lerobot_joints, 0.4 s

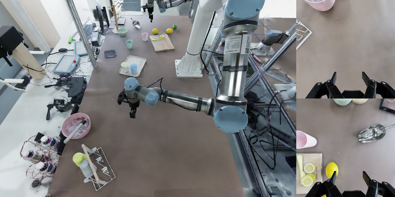R joints 73 -105 101 -72 128 9, 402 -758 139, -1 -7 -100, 23 -97 6, 88. L joints -69 -91 -99 -103 -132 -19, 499 635 161, 0 0 -100, -18 -98 0, 87. Camera 400 1125 1028, 1 -58 -82, -100 -2 0
{"right_j1.pos": 72.9, "right_j2.pos": -104.5, "right_j3.pos": 100.9, "right_j4.pos": -71.6, "right_j5.pos": 128.4, "right_j6.pos": 8.7, "right_grip.pos": 100, "left_j1.pos": -68.7, "left_j2.pos": -90.9, "left_j3.pos": -98.6, "left_j4.pos": -102.7, "left_j5.pos": -131.7, "left_j6.pos": -19.5, "left_grip.pos": 99}

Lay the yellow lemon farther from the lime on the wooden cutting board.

{"right_j1.pos": 56.5, "right_j2.pos": -111.2, "right_j3.pos": 100.8, "right_j4.pos": -50.2, "right_j5.pos": 125.4, "right_j6.pos": 20.1, "right_grip.pos": 100, "left_j1.pos": -68.7, "left_j2.pos": -90.9, "left_j3.pos": -98.6, "left_j4.pos": -102.6, "left_j5.pos": -131.7, "left_j6.pos": -19.5, "left_grip.pos": 100}
